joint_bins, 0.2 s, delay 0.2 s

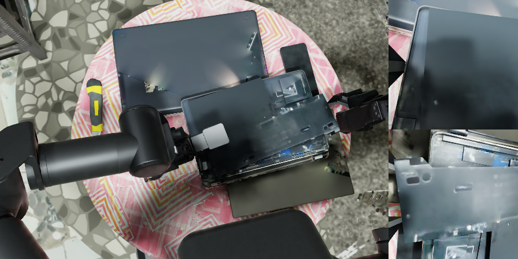R joints 1 -78 36 -101 0 -4 39, 311 -354 78, 15 38 -91, 97 12 21, 55. L joints -67 33 -104 -115 69 61 29, 324 37 74, 30 -20 -93, -94 -19 -27, 0. Camera 148 45 1139, 18 -4 -98, -19 -98 0

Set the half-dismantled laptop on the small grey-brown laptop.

144 105 140 128 122 112 96 133 139 117 131 127 142 134 152 0
